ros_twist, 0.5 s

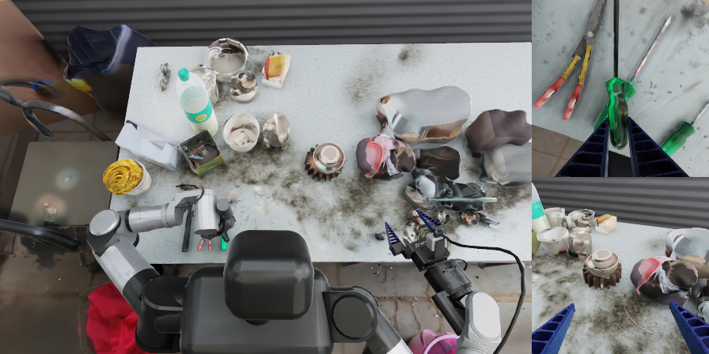R 242 -427 258, 90 34 -27, 36 -93 2, 103. L 235 143 59, -1 0 -100, 49 -87 0, 21. Camera 52 -25 1171, 33 1 -94, 0 -100 -1

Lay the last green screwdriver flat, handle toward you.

right_twist: {linear: {x: 0.000, y: 0.000, z: 0.000}, angular: {x: 0.00, y: 0.00, z: 0.00}}
right_gripper: {position: 0.103}
left_twist: {linear: {x: -0.037, y: -0.113, z: -0.070}, angular: {x: -0.01, y: 0.01, z: -0.89}}
left_gripper: {position: 0.000}
